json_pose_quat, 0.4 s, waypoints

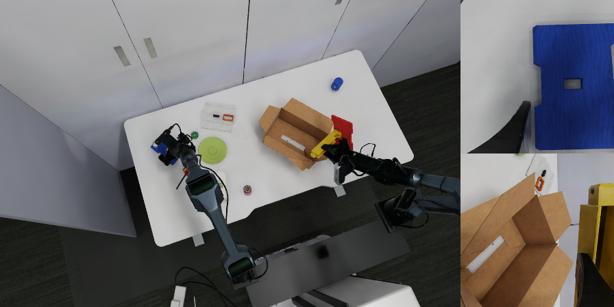R 269 -114 302, 69 48 -54, 60 3 80, 17. L 533 423 68, 43 27 -86, 53 -85 0, 96. Camera 48 321 1455, 26 -9 -96, -32 -95 0
{"right": {"position": [0.269, -0.114, 0.302], "rotation": [0.152, 0.524, 0.703, 0.457], "gripper": 0.017}, "left": {"position": [0.533, 0.423, 0.068], "rotation": [0.074, -0.927, -0.266, -0.254], "gripper": 0.096}}

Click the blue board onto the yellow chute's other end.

{"right": {"position": [0.259, -0.095, 0.295], "rotation": [0.153, 0.479, 0.723, 0.474], "gripper": 0.000}, "left": {"rotation": [0.075, -0.927, -0.266, -0.253], "gripper": 0.097}}
